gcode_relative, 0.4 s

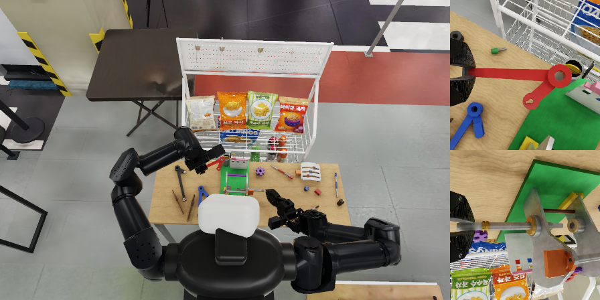R 387 -206 77, 78 47 -43, 49 -3 87, 11. L 481 133 144, 29 3 -96, -85 -45 -27, 13. Camera -112 20 1347, 50 -1 -86, 0 -100 1

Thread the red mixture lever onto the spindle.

T1 G91 G1 X0.0 Y0.0 Z0.0 A0.0 B0.0 C0.0 S0.0
T2 G91 G1 X-7.6 Y-8.4 Z28.6 A4.6 B-8.6 C-13.0 S0.0
